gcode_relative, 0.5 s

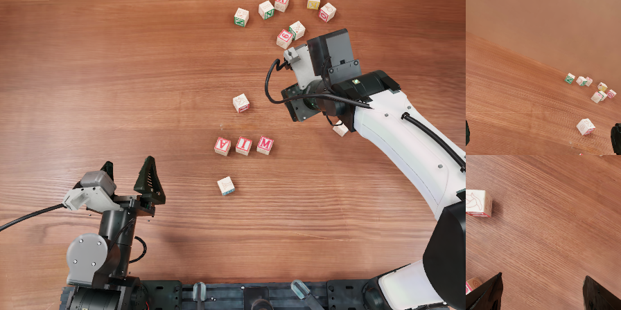R 406 -101 123, 46 21 -86, 46 -89 3, 55. L 240 227 177, 99 -7 -9, -3 -92 39, 91. Camera 64 30 783, 30 1 -95, -1 -100 -2

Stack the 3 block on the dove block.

T1 G91 G1 X-32.0 Y-105.0 Z-38.2 A-5.0 B9.2 C9.2 S60.5
